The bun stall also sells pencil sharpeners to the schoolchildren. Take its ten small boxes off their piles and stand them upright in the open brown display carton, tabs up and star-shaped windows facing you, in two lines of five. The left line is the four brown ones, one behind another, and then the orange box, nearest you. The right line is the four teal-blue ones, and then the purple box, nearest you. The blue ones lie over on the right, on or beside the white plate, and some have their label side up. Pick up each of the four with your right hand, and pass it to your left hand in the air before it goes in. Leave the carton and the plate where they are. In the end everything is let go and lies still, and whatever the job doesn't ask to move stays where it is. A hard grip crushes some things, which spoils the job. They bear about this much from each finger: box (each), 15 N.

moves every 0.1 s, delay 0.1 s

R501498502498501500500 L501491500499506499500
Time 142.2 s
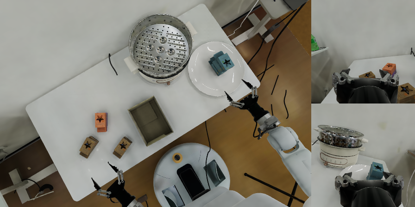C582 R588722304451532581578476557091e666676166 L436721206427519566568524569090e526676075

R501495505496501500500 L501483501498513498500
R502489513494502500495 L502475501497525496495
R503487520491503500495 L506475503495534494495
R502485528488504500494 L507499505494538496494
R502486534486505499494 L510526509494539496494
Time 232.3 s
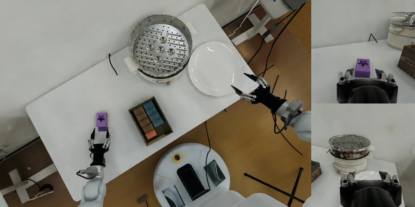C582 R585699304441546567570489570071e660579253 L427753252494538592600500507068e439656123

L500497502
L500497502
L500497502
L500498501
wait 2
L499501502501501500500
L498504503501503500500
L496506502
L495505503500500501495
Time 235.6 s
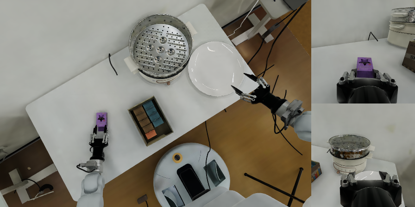C582 R585699304441546567570489570071e660579253 L426759258497537593600502503045e441661127

L503466500497511512500
L506449503497519520500
L512437503496525525500
L522437502494528528500
L532438502495529529500e494466481
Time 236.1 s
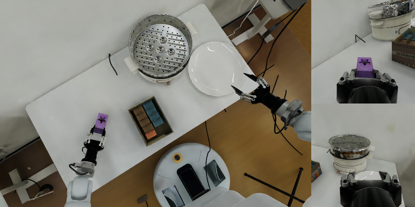C582 R585699304441546567570489570071e660579253 L431739255513550586587535466045e436647121

L541441502495530529500e497473484
L548447501494530529500
L551449502495530529500
L558455500495531529500
L559460499494531530500
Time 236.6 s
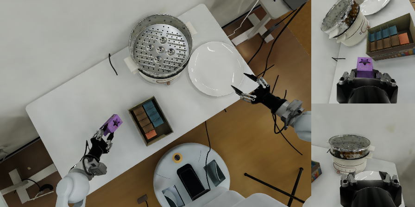C582 R585699304441546567570489570071e660579253 L453718252521573566528560425045e434636120

L564467499494531529500
L566471499494531528500
L565480496494529527500e494509550
L564484496495528527500e497510561
L564493495494528526500
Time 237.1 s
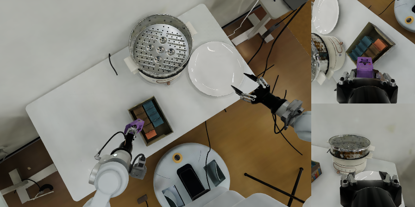C582 R585699304441546567570489570071e660579253 L482708250506589546458544421045e432636141

L562500495494528526500
L553513494493527525500
L547522494493527525500
L531523496494520520500e524482567
L519519498496514513500e520475549
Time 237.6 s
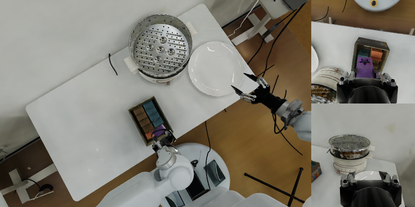C582 R585699304441546567570489570071e660579253 L508715247485592536416507447045e438637176

L502508502499507508500
L499502501500502503500
L499499502
L500498502
L500498502
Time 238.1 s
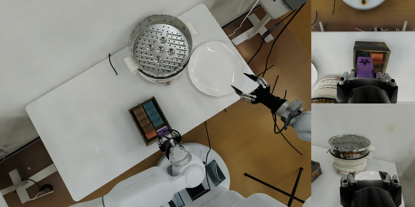C582 R585699304441546567570489570071e660579253 L508718247481591536413501452045e442632186

L499498501
L500498501
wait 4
L500508501
L500516502
L499531501e504497508
L499540501e506497510
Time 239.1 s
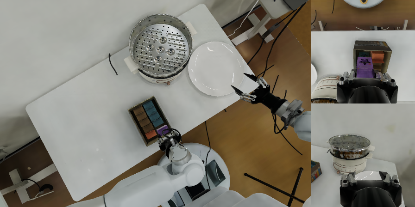C582 R585699304441546567570489570071e660579253 L509723249482591537412502452045e443634187

L495542501
L496543501
L497542500
L497540500e507511507
L497530501e506505507
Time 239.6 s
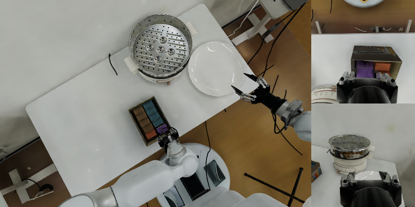C582 R585699304441546567570489570071e660579253 L508743250481591537412501452045e446638190

L495520501
L497513501
L499510501
L500506501
L499503500
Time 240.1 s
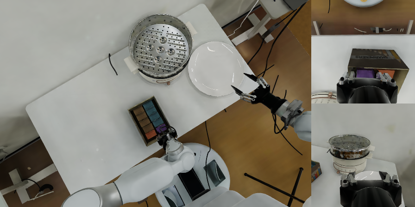C582 R585699304441546567570489570071e660579253 L506749251481591536412500452045e448640192

L500502499
L500502499
L500502499
L500502499
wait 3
L500500500500500500514
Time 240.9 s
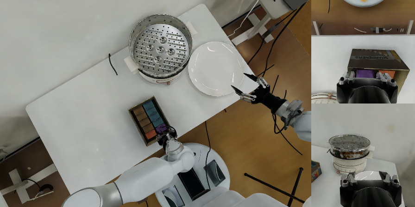C582 R585699304441546567570489570071e660579253 L506749251481591536412501452045e448640192

L500499501500500500510
L500494501500500500506
L500488500
L500468500
L500452500e493467500
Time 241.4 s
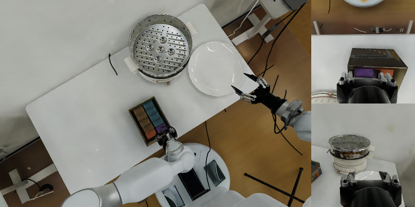C582 R585699304441546567570489570071e660579253 L506745250480592535413500452055e446636190

L497444493501500500514e488459493
L492444483502501500514
L487448470501501500510
L484451462
L488462471e487462471
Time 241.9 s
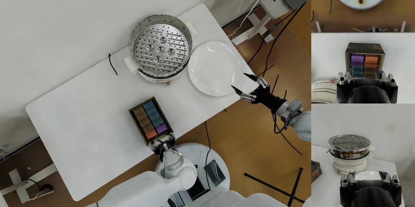C582 R585699304441546567570489570071e660579253 L501719239480591536413500451068e440620183

L494471482e495464483
L496484493
L498494498
hold
hold
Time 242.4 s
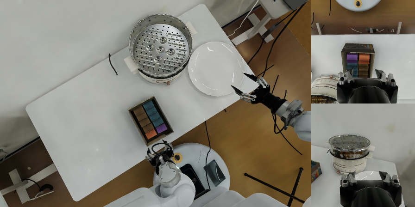C582 R585699304441546567570489570071e660579253 L499712235481591536412501452068e437611176

hold
hold
hold
hold
hold
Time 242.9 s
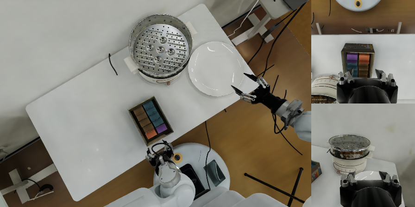C582 R585699304441546567570489570071e660579253 L499712235481591536412501452068e437611175

hold
hold
hold
hold
hold
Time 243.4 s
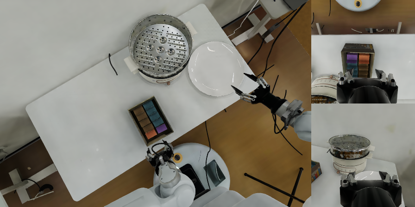C582 R585699304441546567570489570071e660579253 L499712235481591536412501452068e437611175

done
